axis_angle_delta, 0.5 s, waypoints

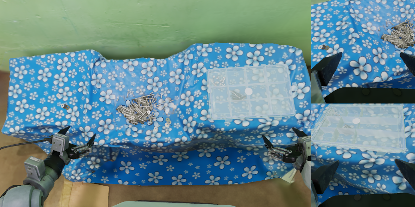R 294 -329 105, 78 22 -59, 26 -97 -3, 101. L 293 334 112, 78 -20 -59, -25 -97 0, 101. Camera 140 2 873, 31 9 -95, 2 -100 -9

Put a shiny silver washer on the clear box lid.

left position: 3.7 4.2 0.5; rotation: 0.29 0.95 -0.14 6.7; gripper: 3.1
